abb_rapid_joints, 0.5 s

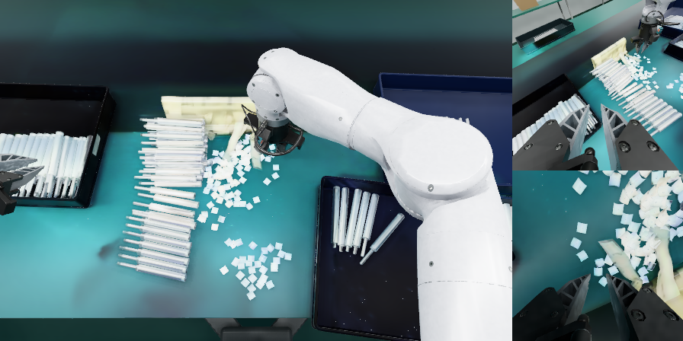R joints -2 -80 -23 -53 7 -19 70, 509 -44 29, -1 1 -100, 48 88 0, 23. L joints 153 -24 -164 -115 -40 40 -55, 364 381 227, 60 -36 -71, -63 -76 -15, 18. Camera 107 -3 750, 43 0 -90, 0 -100 0
T_ROB_R: MoveAbsJ [-1.6,-79.9,-22.7,-53.4,7.0,-18.7,70.0], vmax, fine, tool0;
T_ROB_R: g_MoveTo 23.2;
T_ROB_L: MoveAbsJ [152.6,-23.6,-164.0,-114.6,-40.1,40.2,-55.4], vmax, fine, tool0;
T_ROB_L: g_MoveTo 17.7;

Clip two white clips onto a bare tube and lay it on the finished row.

T_ROB_R: MoveAbsJ [-1.7,-80.6,-24.7,-52.9,7.2,-19.2,68.2], vmax, fine, tool0;
T_ROB_R: g_MoveTo 21.8;
T_ROB_L: MoveAbsJ [149.0,-15.3,-162.6,-111.6,-26.7,38.3,-68.4], vmax, fine, tool0;
T_ROB_L: g_MoveTo 17.9;
